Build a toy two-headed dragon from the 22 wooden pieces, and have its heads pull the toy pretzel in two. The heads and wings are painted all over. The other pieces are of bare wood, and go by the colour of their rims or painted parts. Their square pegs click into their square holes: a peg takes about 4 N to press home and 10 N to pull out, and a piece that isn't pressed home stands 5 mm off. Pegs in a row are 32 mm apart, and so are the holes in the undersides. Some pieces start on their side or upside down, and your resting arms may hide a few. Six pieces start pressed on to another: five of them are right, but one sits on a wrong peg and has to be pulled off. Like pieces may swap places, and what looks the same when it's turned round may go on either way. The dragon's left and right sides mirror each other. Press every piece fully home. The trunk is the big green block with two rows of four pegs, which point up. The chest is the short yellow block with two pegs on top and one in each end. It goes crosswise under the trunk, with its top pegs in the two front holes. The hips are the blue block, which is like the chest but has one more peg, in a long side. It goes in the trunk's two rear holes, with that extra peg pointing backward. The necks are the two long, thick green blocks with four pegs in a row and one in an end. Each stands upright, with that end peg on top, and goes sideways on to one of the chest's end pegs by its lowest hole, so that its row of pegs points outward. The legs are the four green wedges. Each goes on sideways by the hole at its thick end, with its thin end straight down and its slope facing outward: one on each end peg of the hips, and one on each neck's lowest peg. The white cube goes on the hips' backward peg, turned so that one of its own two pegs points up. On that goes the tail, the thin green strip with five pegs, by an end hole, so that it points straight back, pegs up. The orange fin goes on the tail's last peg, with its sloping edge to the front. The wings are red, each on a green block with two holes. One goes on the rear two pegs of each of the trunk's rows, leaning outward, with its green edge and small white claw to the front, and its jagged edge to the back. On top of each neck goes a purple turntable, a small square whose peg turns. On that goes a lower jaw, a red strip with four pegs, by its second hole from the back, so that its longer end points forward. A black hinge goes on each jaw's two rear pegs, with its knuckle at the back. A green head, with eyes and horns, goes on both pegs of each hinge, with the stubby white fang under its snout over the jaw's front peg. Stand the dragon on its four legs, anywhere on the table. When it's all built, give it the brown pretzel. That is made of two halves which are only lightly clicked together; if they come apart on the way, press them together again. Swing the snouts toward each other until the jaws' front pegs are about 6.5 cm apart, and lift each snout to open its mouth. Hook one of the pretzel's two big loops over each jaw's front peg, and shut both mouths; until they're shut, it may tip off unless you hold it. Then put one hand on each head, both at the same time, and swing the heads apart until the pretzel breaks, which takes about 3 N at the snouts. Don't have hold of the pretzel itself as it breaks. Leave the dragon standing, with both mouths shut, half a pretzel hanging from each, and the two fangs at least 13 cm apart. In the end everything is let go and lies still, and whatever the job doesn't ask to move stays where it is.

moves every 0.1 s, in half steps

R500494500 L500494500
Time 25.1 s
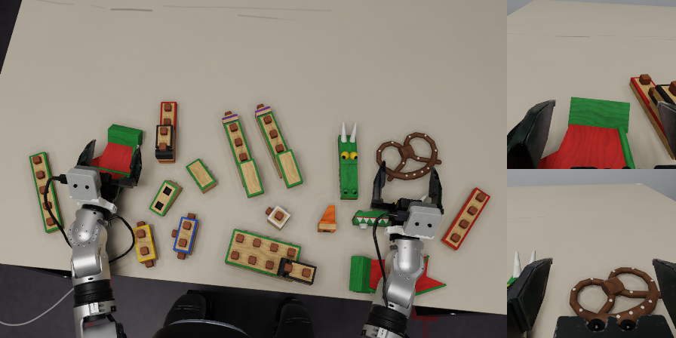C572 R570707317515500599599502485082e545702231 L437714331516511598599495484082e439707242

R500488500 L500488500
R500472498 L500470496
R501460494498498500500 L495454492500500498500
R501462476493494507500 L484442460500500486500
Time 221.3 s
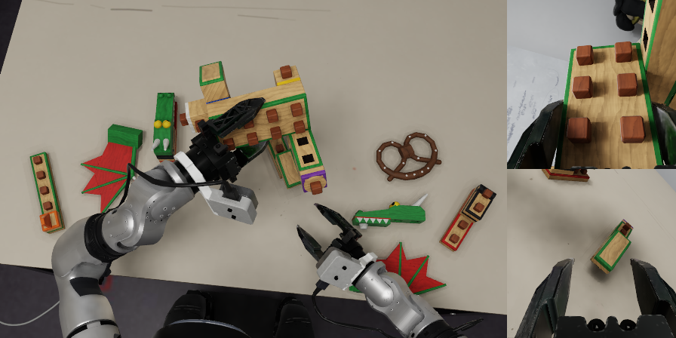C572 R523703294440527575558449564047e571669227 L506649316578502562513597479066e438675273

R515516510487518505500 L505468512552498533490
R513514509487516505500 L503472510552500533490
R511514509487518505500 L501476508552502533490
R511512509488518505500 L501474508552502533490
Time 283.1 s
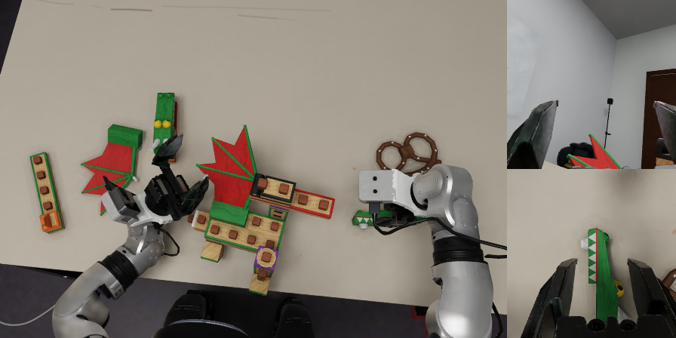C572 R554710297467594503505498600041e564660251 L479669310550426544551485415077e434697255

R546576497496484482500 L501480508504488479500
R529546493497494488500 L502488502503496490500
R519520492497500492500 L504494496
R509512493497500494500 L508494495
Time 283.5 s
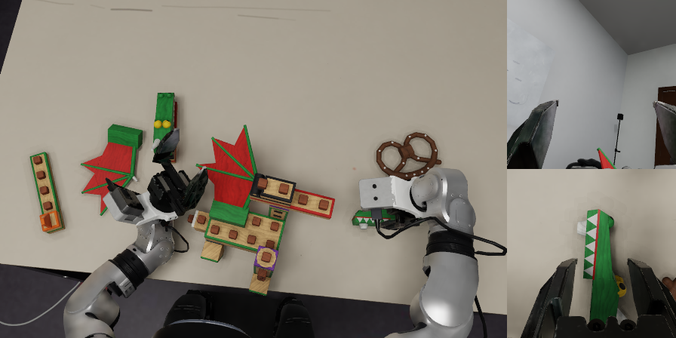C572 R558717298471596501499499600041e561665254 L478667311543422546554481418077e437698256

R508508495 L507494493
R507506493 L508494495
R509506493 L506496495
R507506493 L506496495
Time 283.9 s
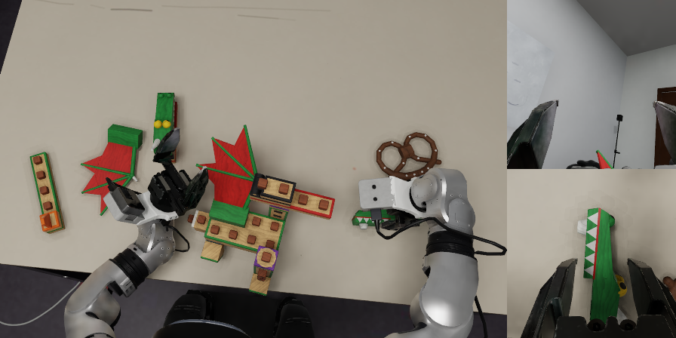C572 R558718297472596501499499600041e561665254 L478667311543422545554482418077e437698257

R508506495 L506498495
R506504497 L504500498
R504502498
hold
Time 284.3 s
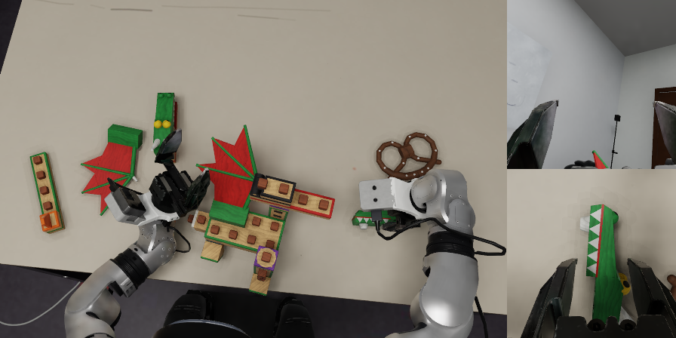C572 R559718297473596500499500600041e561665254 L479667310543422544553482417077e437698257

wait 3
R498514500500502502500
R496524502
R496524502
R494520503
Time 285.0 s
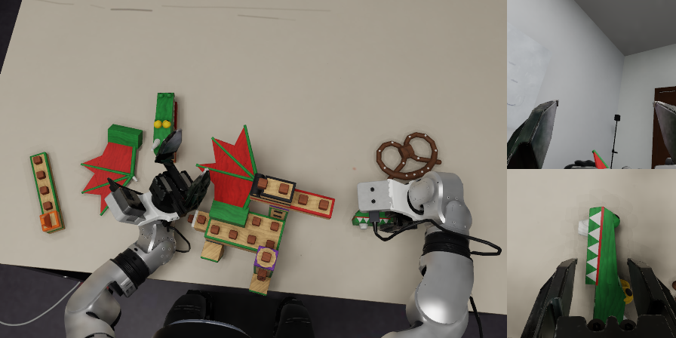C572 R558721297472596500500500600041e560667255 L479667310543422544553483417077e437698257

R494520501
R492520501
R494516501
R496514500
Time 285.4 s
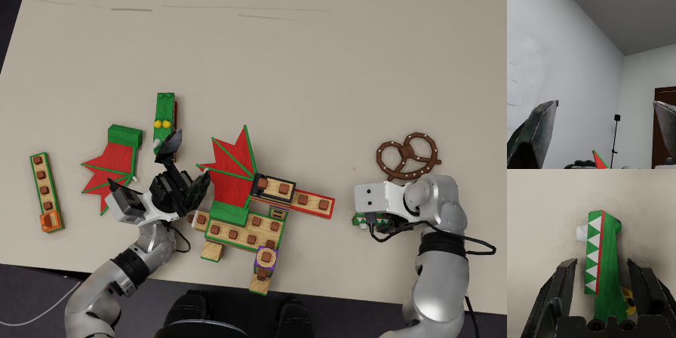C572 R557724297472596500500500600041e559668255 L479667310543422544553483417077e437698257

R494516501
R494514501
R496510500
R498508498
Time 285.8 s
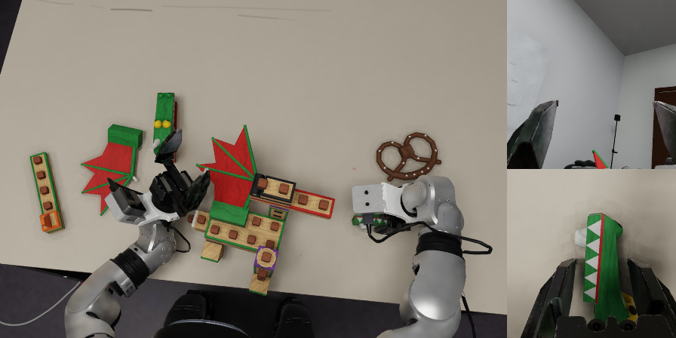C572 R557726297472596500500500600041e559669256 L479667310543422544553483417077e437698257

R498506498
R496504498
R496502500500500502460
R498502500498500502460
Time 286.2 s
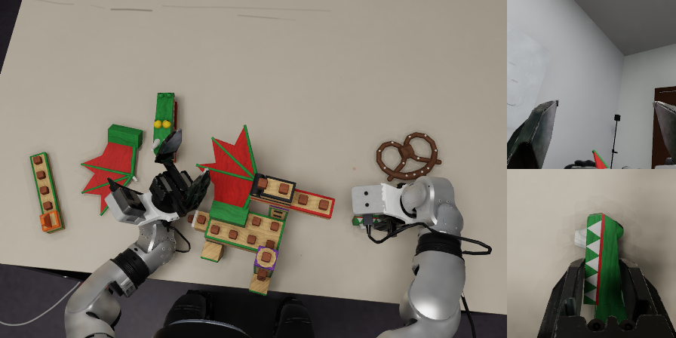C572 R557727297472596501501500600027e559670256 L479667310543422544553483417077e437698257

R498502500498500500474
R498502500500500500475
R498502500500500500474
hold
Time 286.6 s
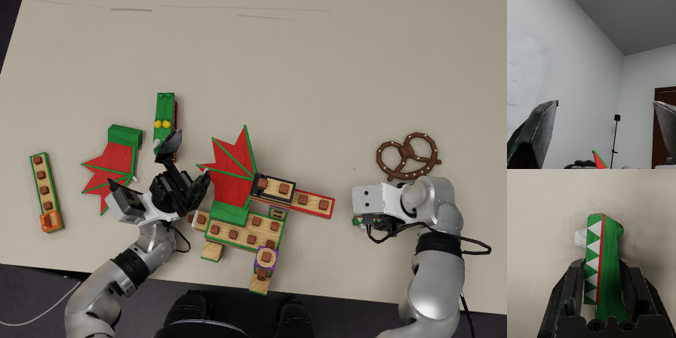C572 R557727297472596500501500600027e559670256 L479667310543422544553483417077e437698257

hold
hold
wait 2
R498496500
R498488500
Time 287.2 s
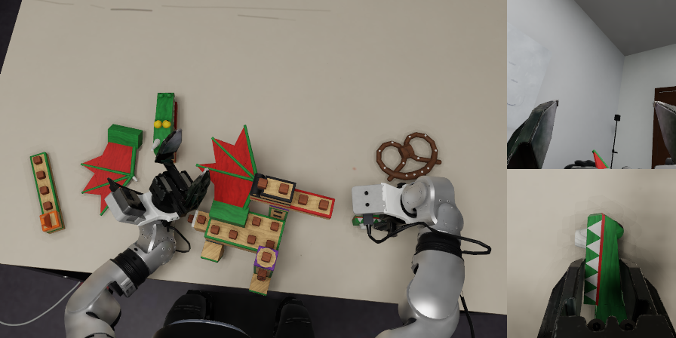C572 R557727297472596500501500600027e559669256 L479667310543422544553483417077e437698257

R498470500
R500452502502498500490 L502500500500500502500
R497428506512484495490 L508498499497504508500
R491414509521472490490 L514496500494506515500
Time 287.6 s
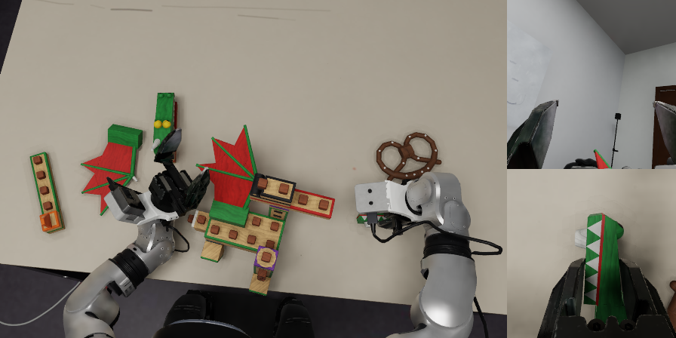C572 R558721297474597501499499600027e561666254 L479667311544422545553482417077e437698257

R487406511532458480490 L524494497490512521500
R483408514536452476490 L532492495491514525500
R480410518539448472490 L532494497489514527494
R476410523541448471490 L532494497489514527494
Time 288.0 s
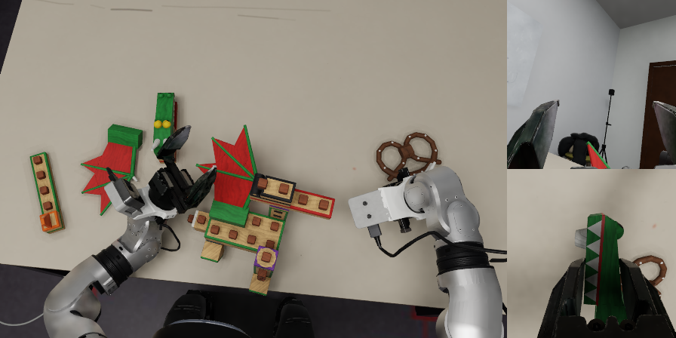C572 R556703299487598516468481593027e565655248 L483666311558434547550484415074e430693258

R477412527543448467490 L532496497487514526491
R475412529543450465490 L530496497487512526494
R471414531540452463490 L530496497487512526492
R471416533540454461490 L528498497487512526494
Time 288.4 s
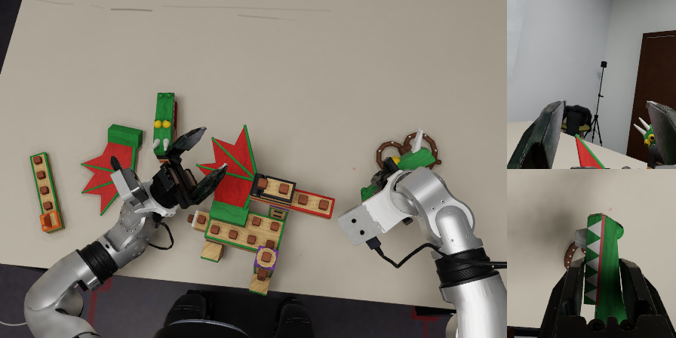C572 R551689304499593536438471573027e566650245 L488665311571447546546486412064e426687259

R468422536538456458490 L528498497487512526492
R468424536537456454490 L524498499485510526494
R464428536535456452490 L524498499485510526492
R463432534533456452490 L524500499485510526495
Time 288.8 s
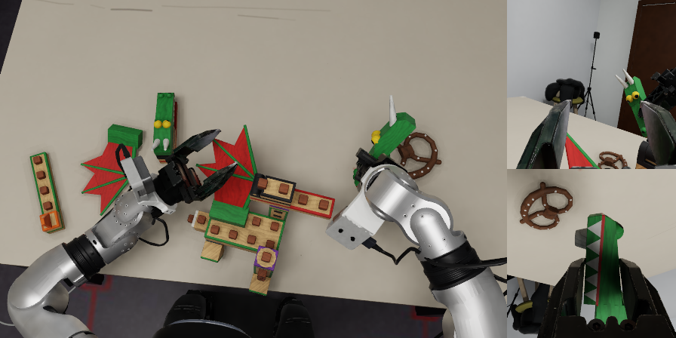C572 R545678309510583555415479547027e564647248 L493664310582463544542486410054e423680260

R463438532531456450490 L526502499483512526492
R463442532529456451490 L524502501483512528494
R461448530527456451490 L524504501481510530495
R461452528527456451490 L522504500481510532500
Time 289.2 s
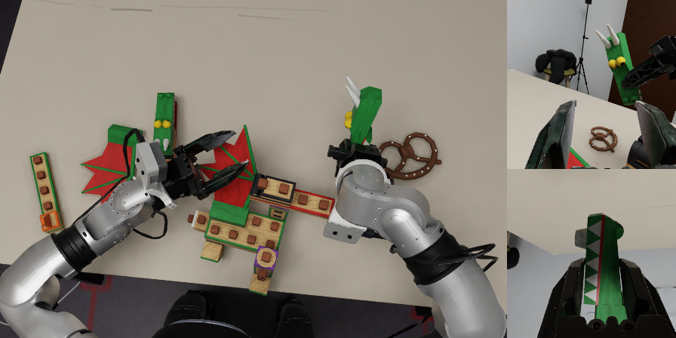C572 R538669314514570570402500520027e561645252 L497664310590481540538486409047e422673262

R462462522525454451490 L522506500482512534500
R464466520523452449490 L522506500480512534500
R463476514523450451490 L522508502478512539500
R465480510523450453490 L521510504476510541500
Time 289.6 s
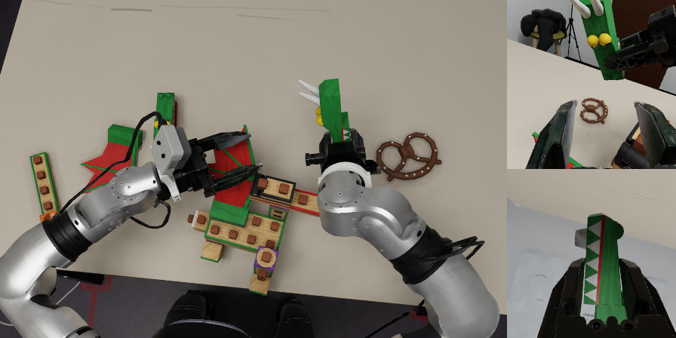C572 R531666317509558581404526492027e559643253 L502664309594505533533485407047e425665266

R466486502523448455490 L521510504477512545500e533462529
R470490497526448457490 L522512502475512547500e544462534
R475496491526450461490 L521506504475512547500
R475496489528450463490 L519500506477510547500
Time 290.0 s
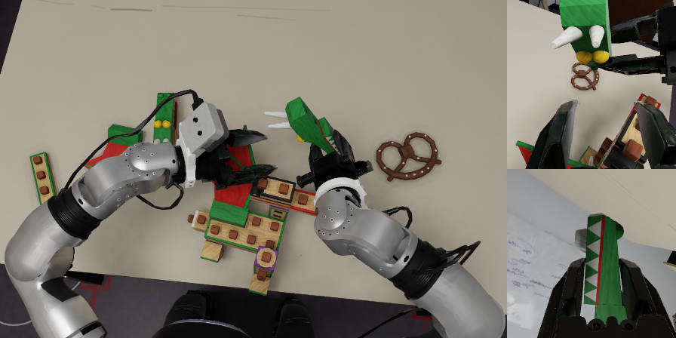C572 R526668315496549587419550468027e561645252 L508664307592534521528482406047e432657271

R481490492522466476490 L513502511481504532500
R488484499517482488490 L506504515488498517500
R492482505510494499490 L498502516494496505500
R498482504508498501490 L499496510
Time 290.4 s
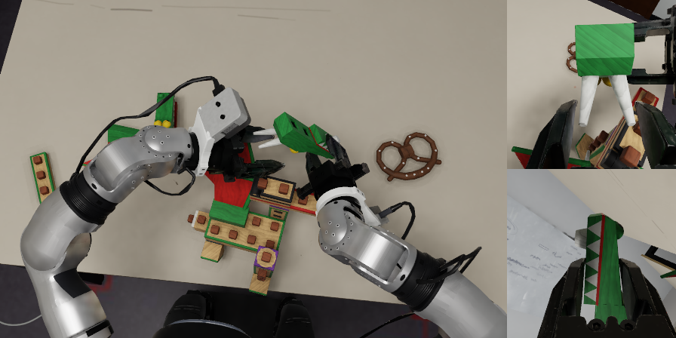C572 R524669314489545589428558462027e562646250 L510665308588546516528478407047e438652274

R500482504508500501490 L497494508
R500482504508500501490 L499492506
R500488504 L499492506
R500492504 L498492504
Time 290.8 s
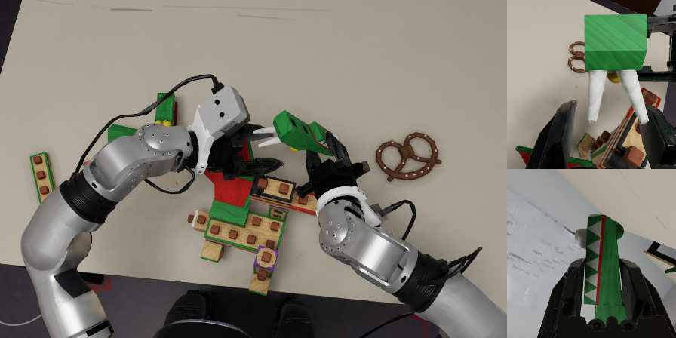C572 R524667314488542590427558463027e563646249 L510665309587546516529478407047e439652274

R500496502 L500494502
L500494500
hold
hold
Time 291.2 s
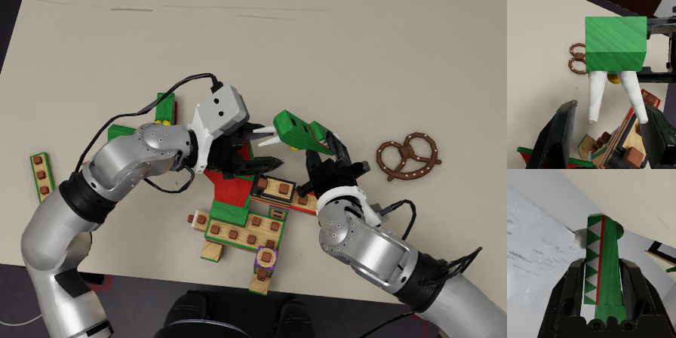C572 R524667315488542590427558464027e563646249 L510664309588545517529479407047e439652274

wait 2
L513492507502496498500
L525482511506494495500
L530478515504494496500
L530474515
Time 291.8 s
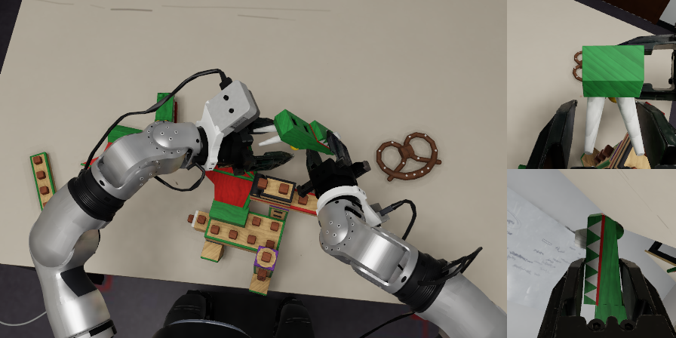C572 R524667315489542590427558464027e563646249 L514661311588544521531481407047e442651275

L524480514
L517490512
L509498511
L507502507
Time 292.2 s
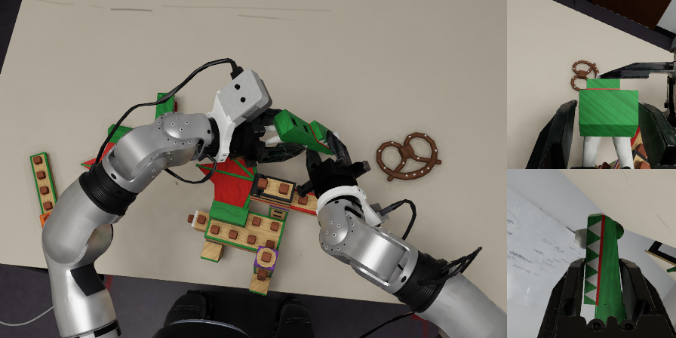C572 R524667315489542590427558464027e563646249 L517658312588542520531480407047e446649276

L502504504
L500506502
L500504500500500502460
L498504500500500502460
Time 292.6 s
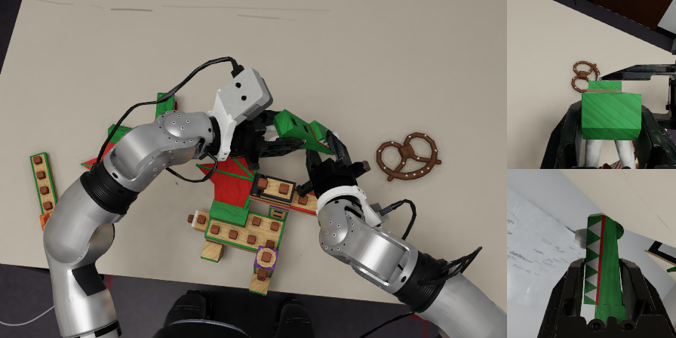C572 R524666315489542590427558464027e563646249 L517658313588542521531480407033e447649276

L500504500500500502467
L500506502500500502470
L500504502500500502470
L498504502500500502470
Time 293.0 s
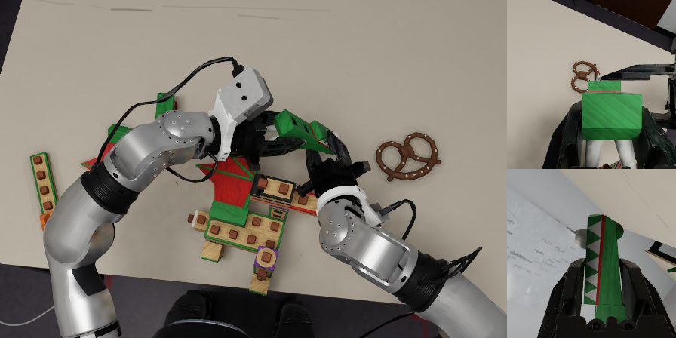C572 R524666315489542590427558464027e563646249 L517658313588542520531480407032e447649276

L498504500
L498504500
L498504500
L498504500
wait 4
R500502500500500500515
R500500500500500500515
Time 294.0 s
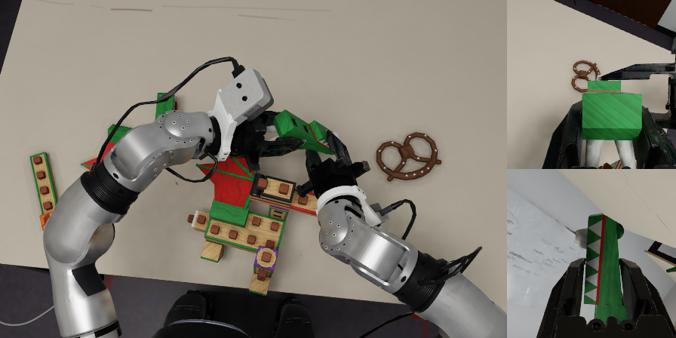C572 R524667315488542590427558464033e563646249 L517659313588544520531481407032e447649276

R502500500500500500512
L504490500
L504490500
L504490500
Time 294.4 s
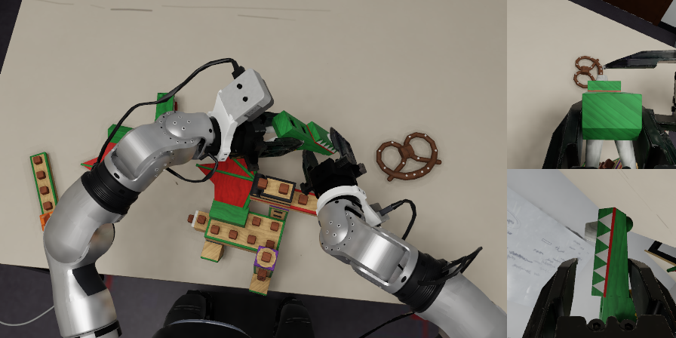C572 R524666315488542590427558464040e563645249 L517659313587544521532481407032e447649276

L504492500
R501498494 L502494498
R501496488 L502494498
R503488472 L498500502502500500490
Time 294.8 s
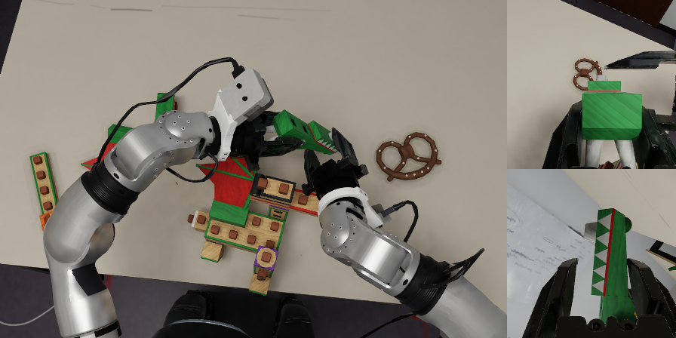C572 R525666314489541591428559465040e563645249 L517659313588544521532481407032e447649276

R504484459 L497504508506500501490
R508480461500498498500 L480518536528496503490
R507482471502496498500 L460536563551492505490
R508486485504494498500 L448538574567488503490
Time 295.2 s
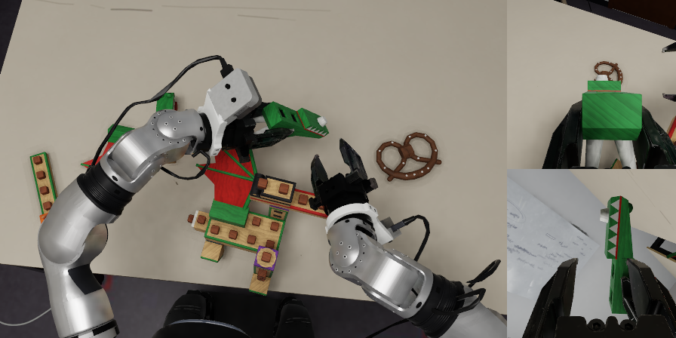C572 R526661308488539591428560465040e565643243 L512663320586539531535496406032e443653276

R507486493504494500500 L451524570573490502490
R510484501508494499500 L450504562574488498490
R511484505506494499500 L448492558574486496490
R511484509508494497500 L447474548574484492490
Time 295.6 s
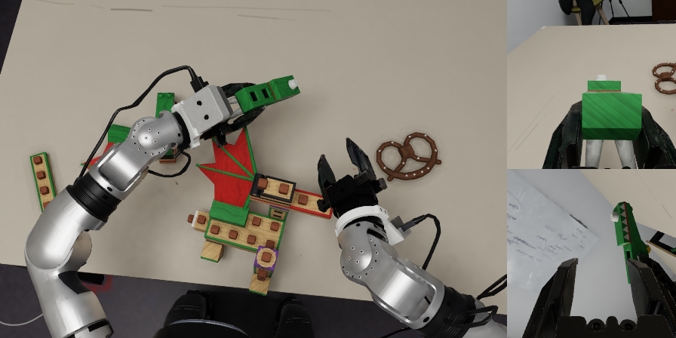C572 R528658308485536592430562465040e566643239 L503666332583522551543532416031e436660274

R511484511508494499500 L450460540574484492490
R515482512508496501500 L451446527573482490490
R515480512508494501500 L450434519571480490490e485530490
R516478516508494503500 L452420507569476491490e483522490
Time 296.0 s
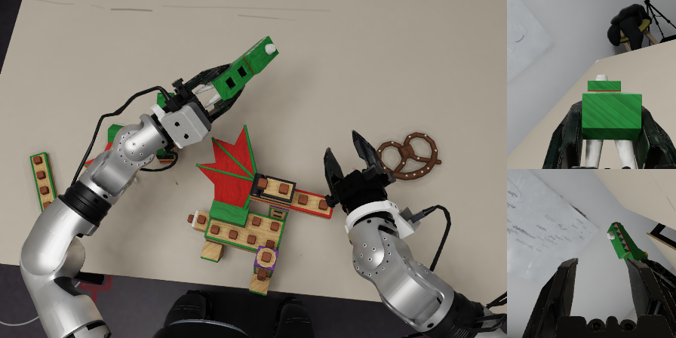C572 R530655309481531593431564465040e567643237 L494659337577494563553560440032e432665272

R518476518508494503500 L457406497571474490490
R518474520509494505500 L470396479572474492490
R520474520509494505500 L480398466570476495490
R520474522507494509500 L491398451568476499490
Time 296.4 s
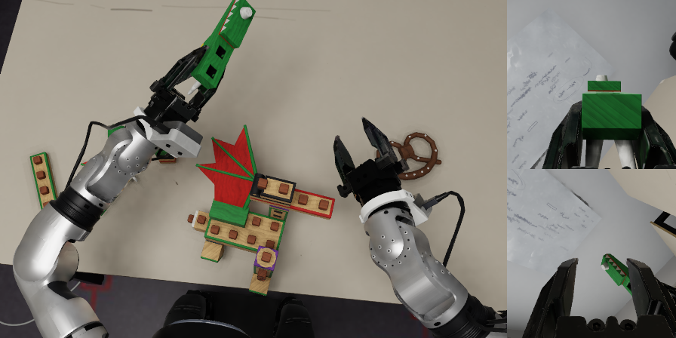C572 R532651312476526594431564465040e568643235 L489643335566465566562575477032e430665270

R521474524507494511500 L500394442569476503490
R521474528505494513500 L511398430569476509490
R521472530505494513500 L520408425568476513490
R522472532504494516500 L530422420566480517490
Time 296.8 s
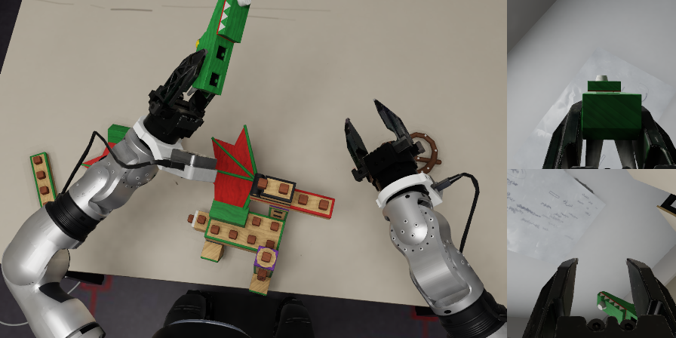C572 R535646317470520593428560464040e568644236 L491625324561443555559579516032e429661270

R520474532504492518500 L538436420567482521490
R520476532502492520500 L542454421565486525490
R518476532500494520500 L546464423565488527490
R515478531498494520500 L548482426564492531490
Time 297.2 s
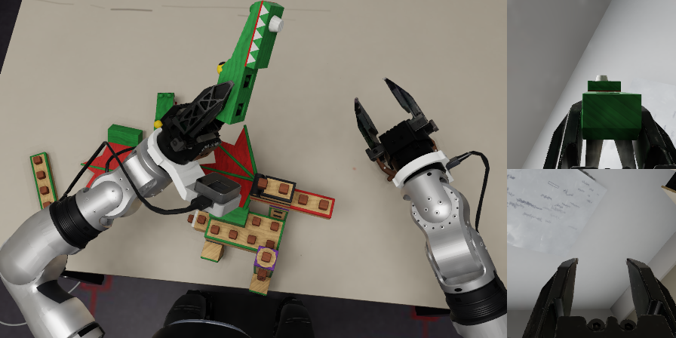C572 R538641322464516592424552461040e567645239 L499616310568435535545574550032e430657270

R513478529498494520500 L549494430564496533490
R511480527496496521500 L551514436562502538490e511492507
R509480525496496519500e488488519 L552526442561506540490e513492507
R504488520492496519500e488484515 L545538453559506540490
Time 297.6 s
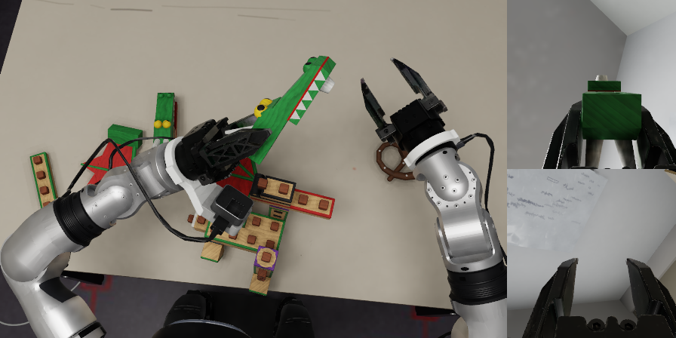C572 R539637326460513591420544459040e565644243 L508618298582444510532560573032e432654271

R504502518488498517500 L540544460559508540490
R500520514484498516500 L539562470555510542490
R495516509483500512500 L536570476553512545490
R490520501481502508500 L527578487551512547490
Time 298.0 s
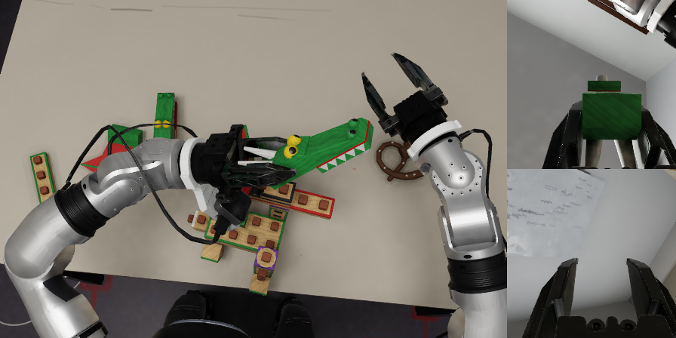C572 R539638328459517590418536456040e564643245 L514627292593466487526540588032e435651272

R483526496481502506500 L521584494551514549490
R481538488478506500500 L513592505548512549490
R472544481475506497500 L507596509548510551490
R469554471471508491500 L496598517546508551490
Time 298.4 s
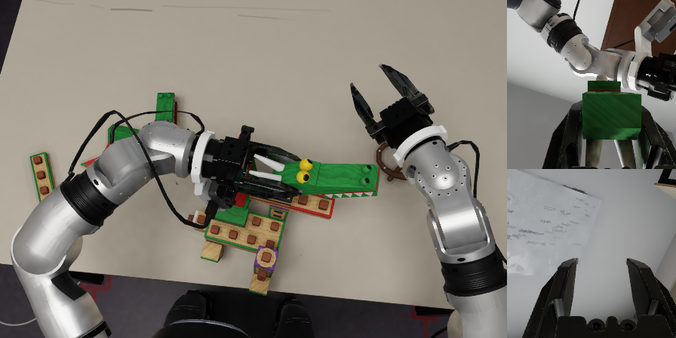C572 R536644327463527589417532455040e564642245 L516642291597500474526521594032e439647273

R468562463468510487500 L492598521546510553490
R467574455466512482500 L483598528542506554490
R464578450465512478500 L477596533540504554490
R467572453470510479500 L473584531533500547490
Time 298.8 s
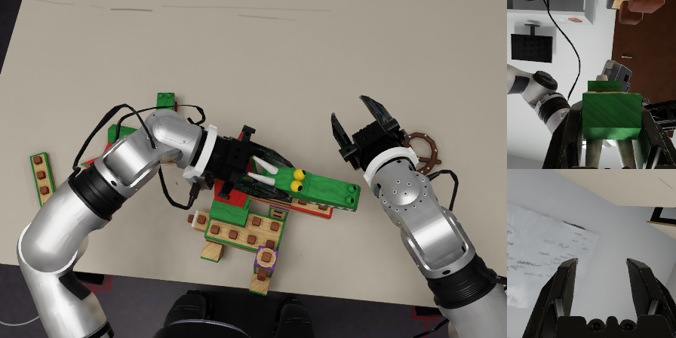C572 R531654320473545585417534456040e563640245 L514658294589536474526506596032e442645273

R469564459472508483500 L477572527526500539490
R481544474481506490500 L486548518516500522490
R490524485489502495500 L495534509509500511490
R497512494 L498514502
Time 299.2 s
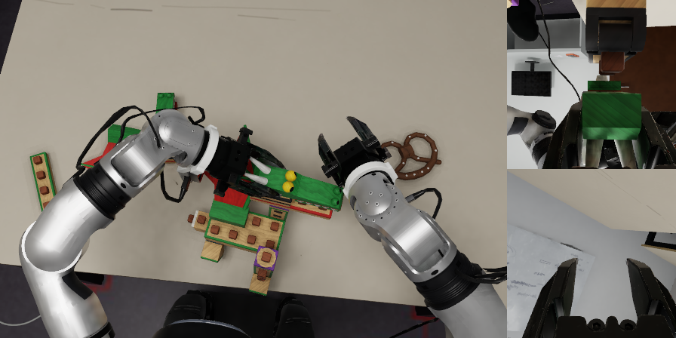C572 R528660316479554582418535456040e562640246 L512666296584550477526501597032e442644273

R496508496 L500510500
R498506498 L498504502
R498506498 L498502504
R498506498 L498502502
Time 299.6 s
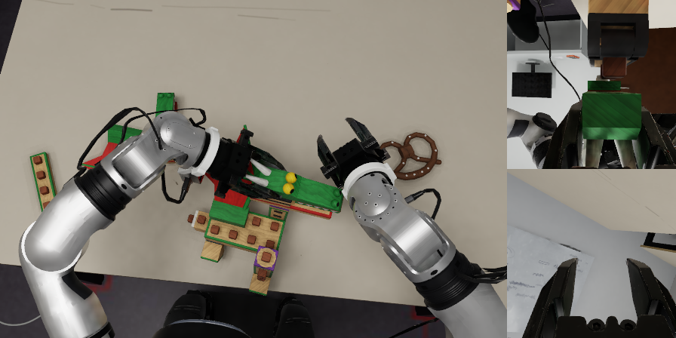C572 R528660316479554581418535455040e562640246 L512666296583550477526501597032e442644273

L498502502
hold
hold
L498504502502502502490
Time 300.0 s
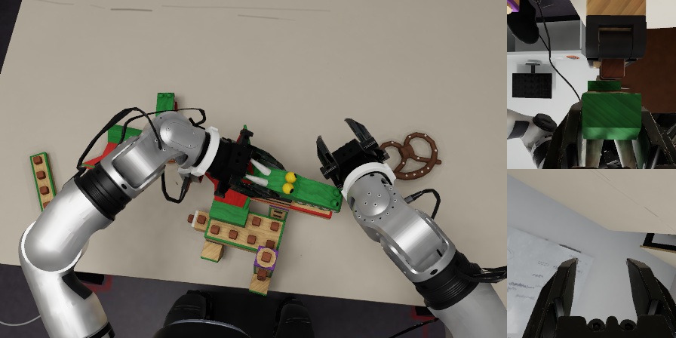C572 R528661315479555581418535455040e562640246 L511666297583550477526500597032e442645273

L498508504
L498510504
L500512502
L502508500
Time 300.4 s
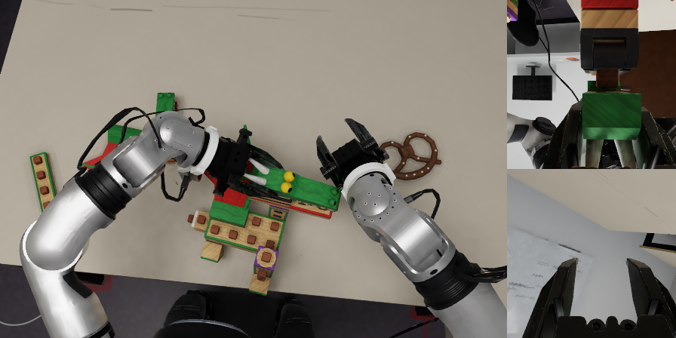C572 R528661315479555581418535455040e562640246 L511668297583551478526500596032e442645273

L502506498e506488497
L502502498e508484495
L504500496
L504502498
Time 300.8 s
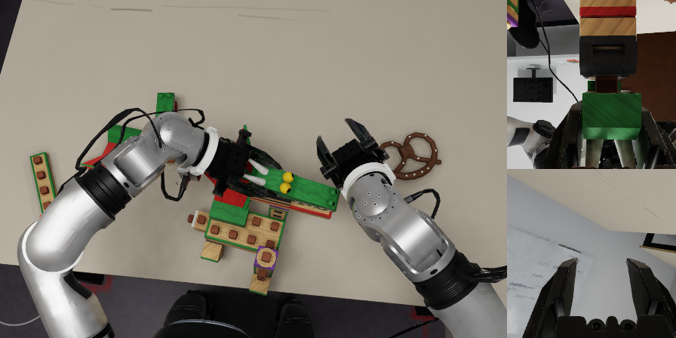C572 R528661315479555581418535455040e562640246 L511669297583552478527499596032e443644273

L504502498
L504504498
L502506498
L502506498
L502506500
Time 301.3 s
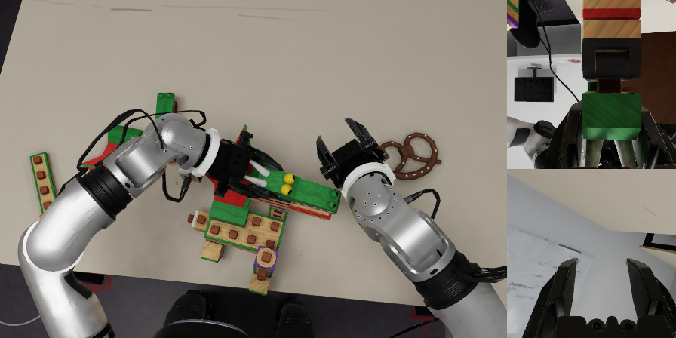C572 R528661315479555581418535455040e562640246 L511670297583551477527499596032e443644273

L500506500
hold
hold
hold
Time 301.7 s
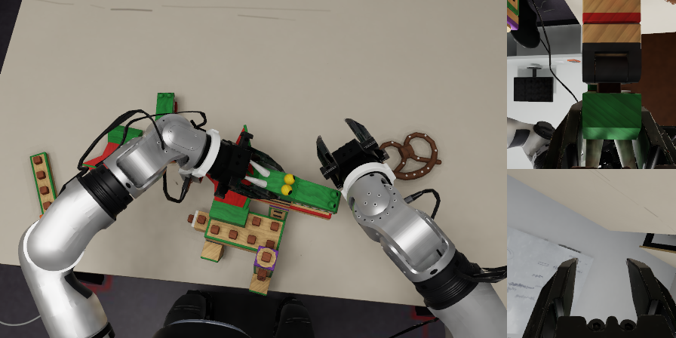C572 R528661315479555581418535455040e562640246 L511670297583551477527499596032e443644273

hold
L496516500498500504490
L494530501495500511490
L490544501494498515490
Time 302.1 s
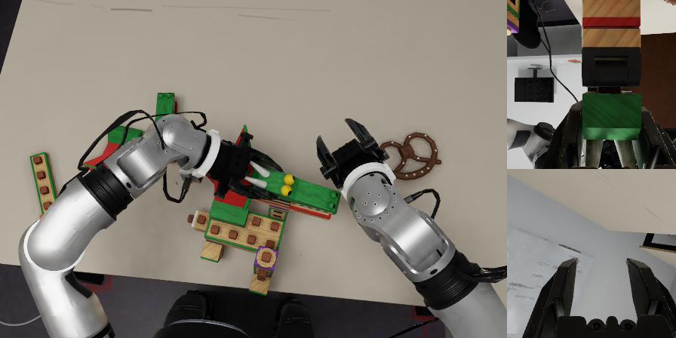C572 R528661315479555581418535455040e562640246 L511671297582552477527500596031e443644273

L488552501494498517490
L488542503495498513490
L488542501496498515490
L488544503494496515490
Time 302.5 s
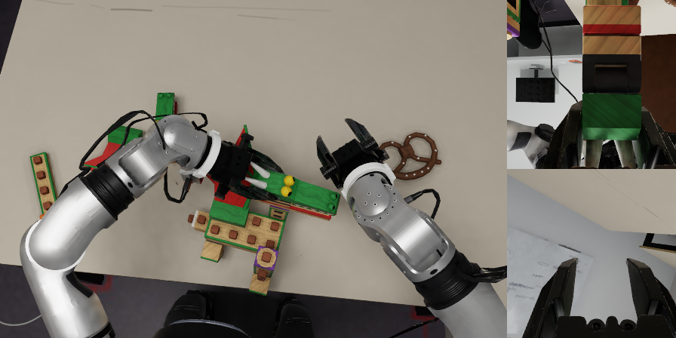C572 R528661315479555581418535455040e562640246 L511672297582552476528500596032e443644273

L488544503494496515490
L488542503494496515490e506498501
L494520503497498506490e504494498
L500498502500498498490
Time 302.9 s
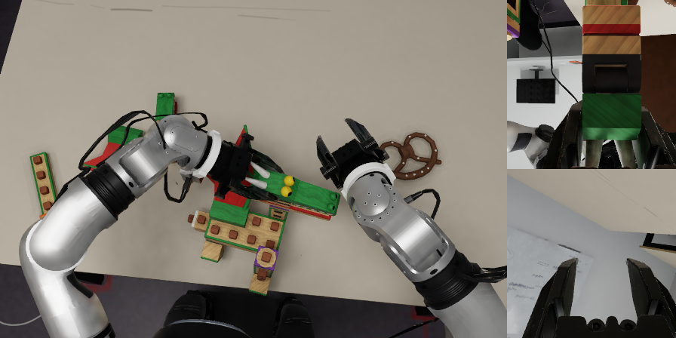C572 R528661315479555581418535455040e562640246 L511672297582552476528499596032e443643273

hold
hold
L498506500
L498506500
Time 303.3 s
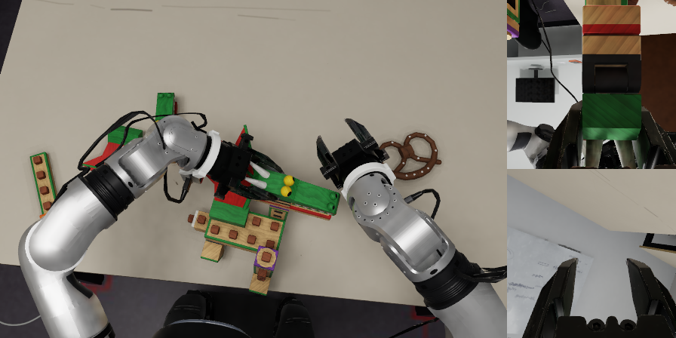C572 R528661315479555581418535455040e562640246 L511672297583551477528499596032e443643273

L498506500
L498506500
L500504500
L498504500
L498506500498498502515
L498506500498500502515
L500504500498500502513
